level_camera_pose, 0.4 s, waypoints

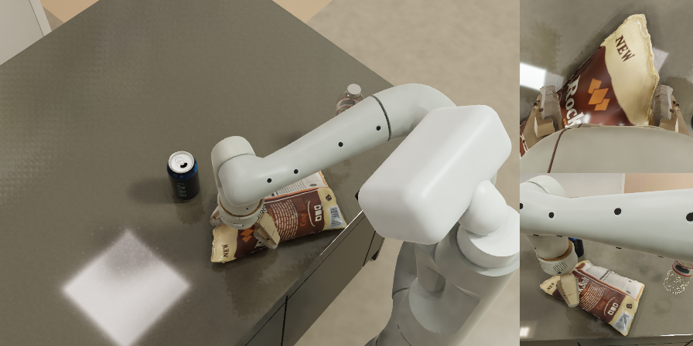R -29 1278 626, 0 100 1, -92 0 39, 127. Camera 1305, 0 86 52, 100 0 0
R493819406500600501408500539127

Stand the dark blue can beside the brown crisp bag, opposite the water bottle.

R489802406492600496416495553127
